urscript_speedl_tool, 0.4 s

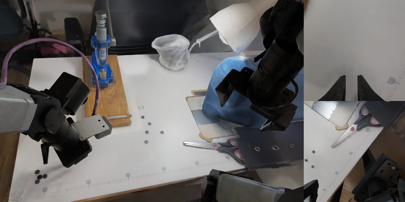R 248 335 287, 9 99 10, 77 -1 -64, 89. L -109 519 266, 22 96 18, 62 0 -78, 13. Camera 563, 10 74 66, 99 -14 0

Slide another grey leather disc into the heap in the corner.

speedl(in_tool([0.000, 0.000, 0.000, 0.00, 0.00, 0.00]), a=5) # right
rq_move(0) # right
speedl(in_tool([0.115, 0.032, 0.032, -0.04, 0.00, 0.19]), a=5) # left
rq_move(236) # left
